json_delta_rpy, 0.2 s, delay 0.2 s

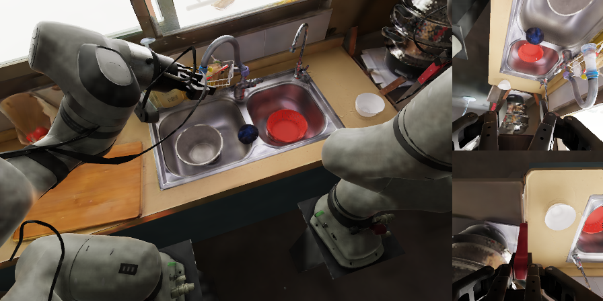R 285 -731 260, 46 0 -89, 1 100 1, 18. L 340 -9 383, 24 -67 -71, 94 34 0, 54. Camera -127 33 831, 51 -7 -86, -29 -95 -9

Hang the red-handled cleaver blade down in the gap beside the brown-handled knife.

{"right": {"position": {"x": 0.4, "y": -0.1, "z": -6.5}, "grip": 0.00}}
